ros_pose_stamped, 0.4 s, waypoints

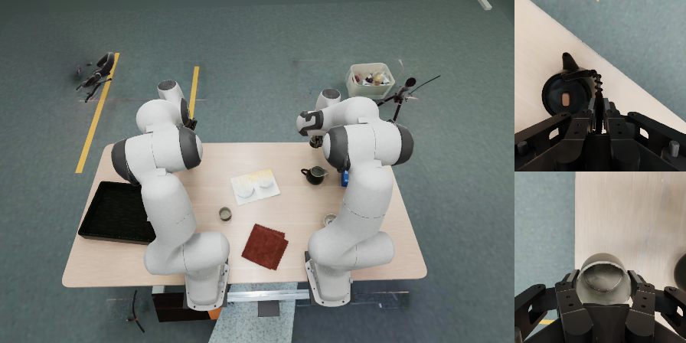R 581 -267 89, 2 0 -100, -100 -1 -2, 54. L 602 358 136, 2 1 -100, 59 -81 1, 8. Camera -175 28 1186, 48 0 -88, -3 -100 -2
right_pose: {position: {x: 0.5807, y: -0.2674, z: 0.0887}, orientation: {x: -0.709, y: 0.705, z: -0.009, w: 0.008}}
right_gripper: {position: 0.0535}
left_pose: {position: {x: 0.6025, y: 0.3576, z: 0.1360}, orientation: {x: -0.951, y: -0.309, z: -0.009, w: 0.000}}
left_gripper: {position: 0.0082}

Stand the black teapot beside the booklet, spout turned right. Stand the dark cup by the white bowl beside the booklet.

right_pose: {position: {x: 0.5692, y: -0.2666, z: 0.0996}, orientation: {x: -0.709, y: 0.705, z: -0.001, w: 0.000}}
right_gripper: {position: 0.0139}
left_pose: {position: {x: 0.5918, y: 0.3573, z: 0.1811}, orientation: {x: -0.953, y: -0.302, z: -0.003, w: 0.000}}
left_gripper: {position: 0.0005}
